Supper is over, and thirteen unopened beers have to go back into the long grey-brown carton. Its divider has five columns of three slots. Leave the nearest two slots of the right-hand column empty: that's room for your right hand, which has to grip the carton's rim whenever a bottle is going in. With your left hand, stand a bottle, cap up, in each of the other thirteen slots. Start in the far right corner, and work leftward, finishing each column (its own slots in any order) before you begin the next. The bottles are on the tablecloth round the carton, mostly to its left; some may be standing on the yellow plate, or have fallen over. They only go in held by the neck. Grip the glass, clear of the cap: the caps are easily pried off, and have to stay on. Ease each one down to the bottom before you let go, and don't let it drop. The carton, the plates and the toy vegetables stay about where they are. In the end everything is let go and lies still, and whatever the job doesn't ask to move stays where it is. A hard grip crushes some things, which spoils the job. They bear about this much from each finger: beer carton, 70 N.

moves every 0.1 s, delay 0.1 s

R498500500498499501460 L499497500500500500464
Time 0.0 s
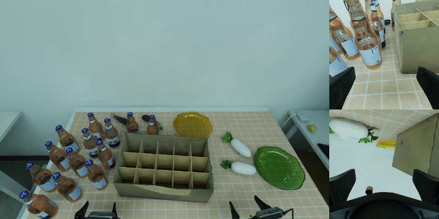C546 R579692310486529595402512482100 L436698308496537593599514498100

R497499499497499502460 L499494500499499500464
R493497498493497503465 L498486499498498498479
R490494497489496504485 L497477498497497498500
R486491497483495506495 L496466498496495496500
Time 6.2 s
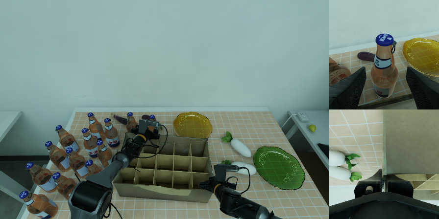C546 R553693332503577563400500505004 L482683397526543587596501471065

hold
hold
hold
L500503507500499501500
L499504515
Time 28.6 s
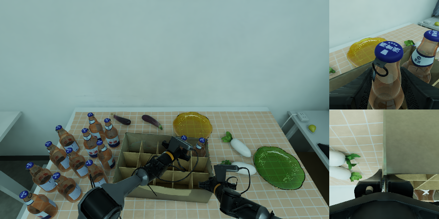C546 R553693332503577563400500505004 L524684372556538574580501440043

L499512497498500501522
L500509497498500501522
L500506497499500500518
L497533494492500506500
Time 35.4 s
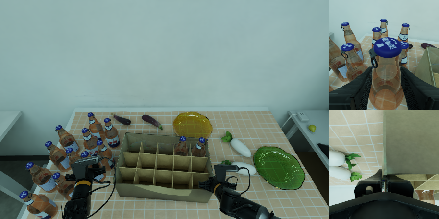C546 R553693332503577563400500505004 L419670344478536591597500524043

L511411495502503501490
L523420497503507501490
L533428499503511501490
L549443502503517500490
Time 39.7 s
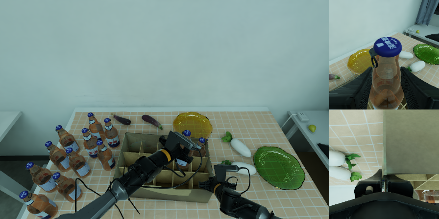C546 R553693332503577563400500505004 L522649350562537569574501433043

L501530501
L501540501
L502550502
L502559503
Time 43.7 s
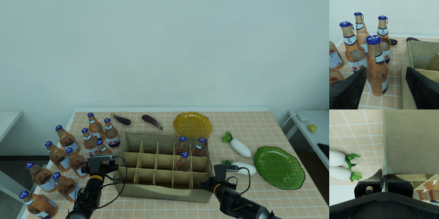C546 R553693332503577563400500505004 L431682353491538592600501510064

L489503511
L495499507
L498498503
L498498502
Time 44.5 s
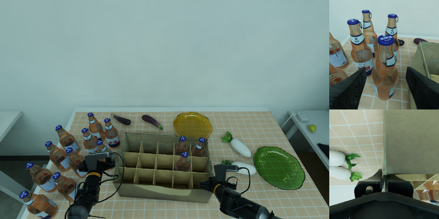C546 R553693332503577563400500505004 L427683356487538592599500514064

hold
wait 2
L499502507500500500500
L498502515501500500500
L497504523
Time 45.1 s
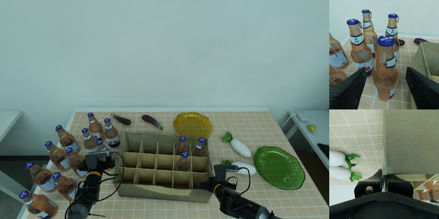C546 R553693332503577563400500505004 L426684357487538591599500514064

L496504528
L497504525
L497503521
L499500514
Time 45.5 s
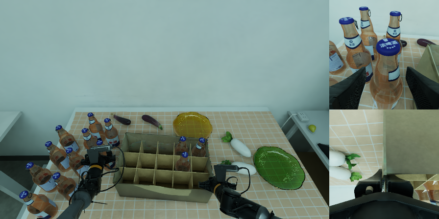C546 R553693332503577563400500505004 L425687365486539591599501515064

L500498509
L501497504502501501460
L501497502502501501460
L501497501502501501460
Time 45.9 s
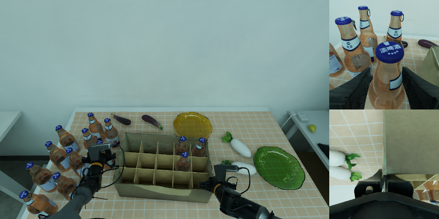C546 R553693332503577563400500505004 L424688368486539591599501515046

L501497501502500500460
L501497501502500500460
L501497501502500500460
L501478505509500501490
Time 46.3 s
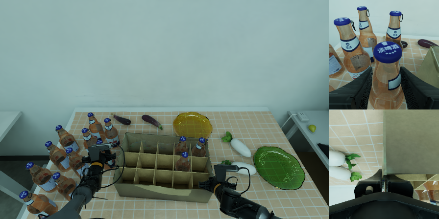C546 R553693332503577563400500505004 L425688368487538591599501514043

L501459508516501502490
L500461507515501502490
L501464507513501501490
L501464507513500501490
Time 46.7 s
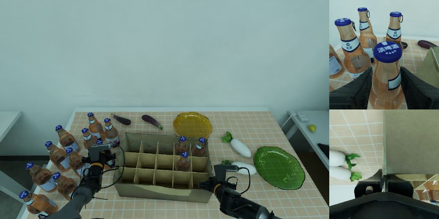C546 R553693332503577563400500505004 L424687368487537592599501514043

L501464507513500501490
L501464507513501502490
L500464507513501501490
L499447503509500501490
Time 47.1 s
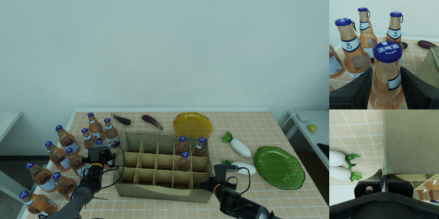C546 R553693332503577563400500505004 L424687368486537592599501514043

L497432498505499501490
L495416491503498501490
L494408486503497501490
L499405480503498500490
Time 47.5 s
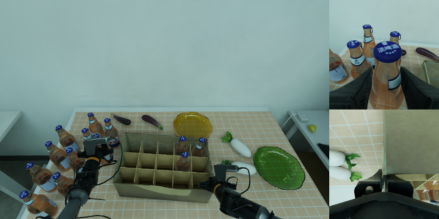C546 R553693332503577563400500505004 L424672367485536592599501515043

L504405475503500500490
L516415472503503500490
L525426470503506501490
L543441468503512500490
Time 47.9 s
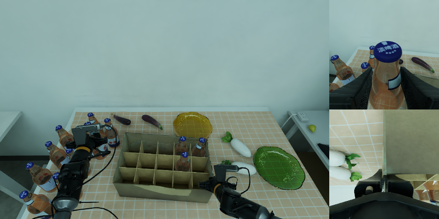C546 R553693332503577563400500505004 L425646361486536592599501515043

L557453466503517500490
L570466466503522500490
L577474467503526500490
L580480470503528499490
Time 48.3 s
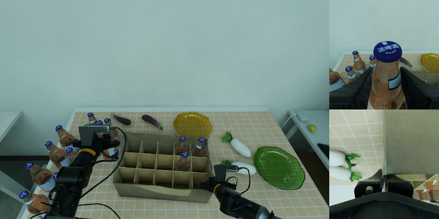C546 R553693332503577563400500505004 L445635351505537593600501495043

L581483471504529499490
L582485473504529499490
L583486474504529498490
L583487477504527497490
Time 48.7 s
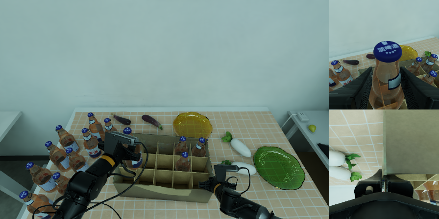C546 R553693332503577563400500505004 L472634342535538586593501462043

L583488481505526497490
L583491483505524497490
L583493483504522497490
L573496485503518497490
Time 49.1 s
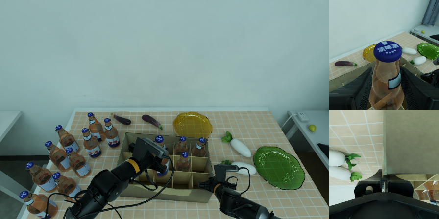C546 R553693332503577563400500505004 L500637335559539571577500436043

L563498488503515497490
L542499493503510497490
L526499496503506498490
L512491498504503497490
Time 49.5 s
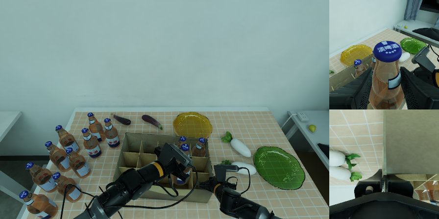C546 R553693332503577563400500505004 L519644331568541560566500425043

L505487498504501496490
L502485499504501496490
L502485499503500496490
L501484499504500497490
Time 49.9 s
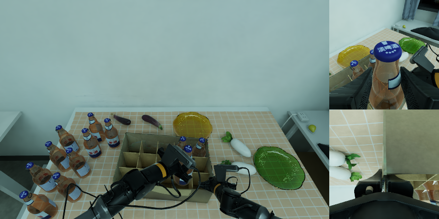C546 R553693332503577563400500505004 L521645331569541559565500424043

L501485499503500497490
L501486499503501497490
L500487499503501497490
L500489499502500498490
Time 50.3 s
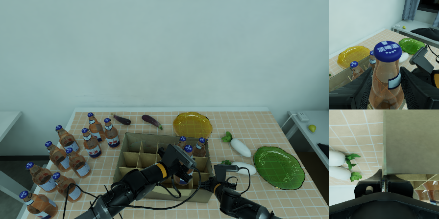C546 R553693332503577563400500505004 L521644331570540560565501424043

L499492500
L499494499
L499498499
hold
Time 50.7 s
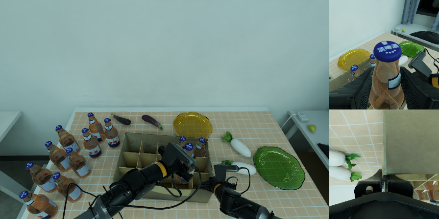C546 R553693332503577563400500505004 L522641331571537560565500424043

L499502499
L500503499
L500502500
hold
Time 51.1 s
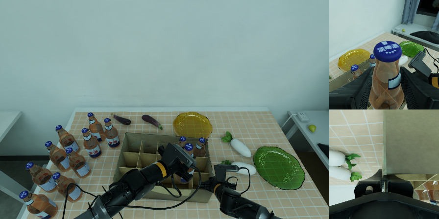C546 R553693332503577563400500505004 L522641331570538560565500424043

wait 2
L499503501
L498504502
L499510502
L500516501
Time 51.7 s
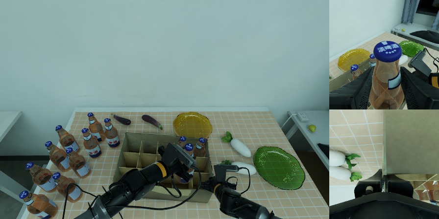C546 R553693332503577563400500505004 L522642331571538560565501424043

L500522502
L500525502
L500524502
L500523502
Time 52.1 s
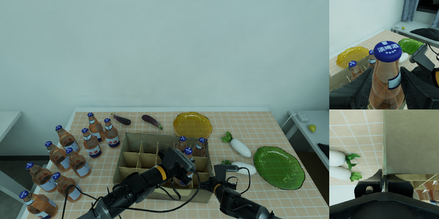C546 R553693332503577563400500505004 L522648330570538560564501423043

L500524502
L500527503
L501537503
L501546503
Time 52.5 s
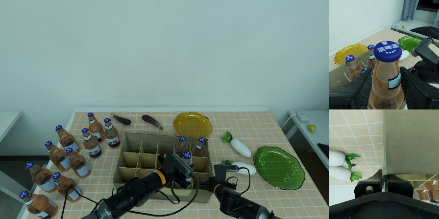C546 R553693332503577563400500505004 L521655330571537560564501423043

L501554504
L501559504
L501555503
L501548502
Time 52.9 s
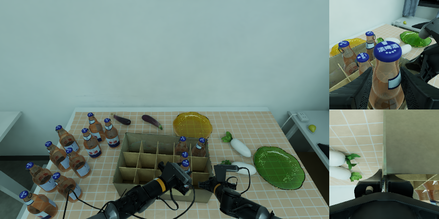C546 R553693332503577563400500505004 L521671330570538560565501424043

L500536502
L499527502
L499521502
L498520502
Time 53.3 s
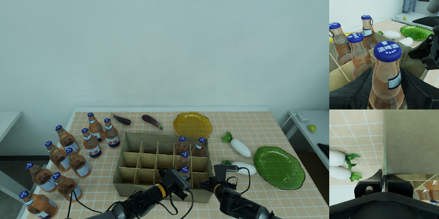C546 R553693332503577563400500505004 L522682330571538560564501423043

L497519501499499501490
L496518501
L495515500498499502522
L496512500498499502522
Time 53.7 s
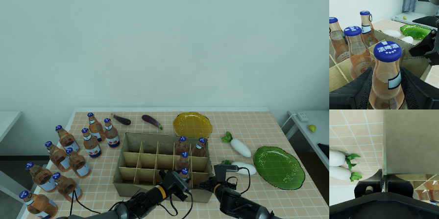C546 R553693332503577563400500505004 L522685330571537560564501423044

L496510501499499501519
L492532498493499508500
L489554495488499514500
L488559495487499515500
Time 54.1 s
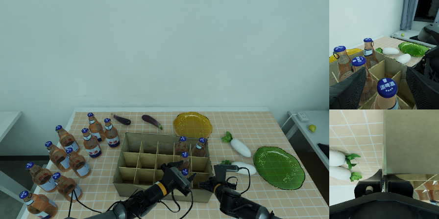C546 R553693332503577563400500505004 L525672332575521563564500423064

L489555495488499514500
L487542491490499512500
L486522488493500508500
L481501483497500505500
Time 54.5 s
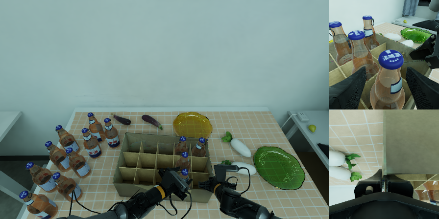C546 R553693332503577563400500505004 L521684331571535561565500424064

L476486480
L466485484500497501500
L458489490499495501500
L441497499499488501500
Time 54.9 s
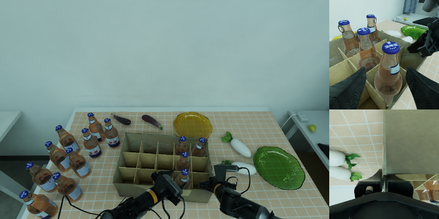C546 R553693332503577563400500505004 L513680326570537562566500425064

L428503505498483501500
L418507509499478502500
L415509512498475501500
L414509512499472501500
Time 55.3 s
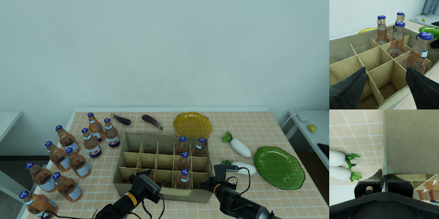C546 R553693332503577563400500505004 L489679328555537575580500440064

L413508512499470501500
L413505508499469501500
L412503504499468501500
L413501494499467500500
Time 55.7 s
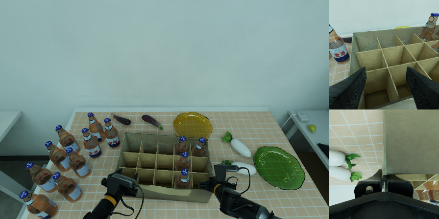C546 R553693332503577563400500505004 L459680333525537589596501472064

L414501487499467500500
L418501478499467500500
L422501473498466500500
L425503470498466499500
